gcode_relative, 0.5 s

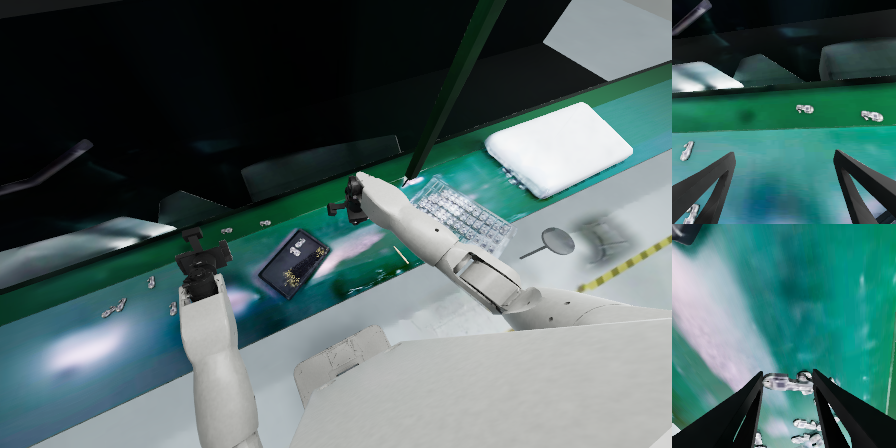R 551 -237 65, -1 0 -100, 96 -28 -1, 45. L 600 273 170, 80 7 -60, -1 -99 -14, 89. Base. Head -25 62. Camera 183 33 875, 41 -21 -89, -43 -90 2

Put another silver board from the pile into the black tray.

T1 G91 G1 X-13.9 Y132.3 Z1.0 A0.1 B0.0 C24.4 S39.7
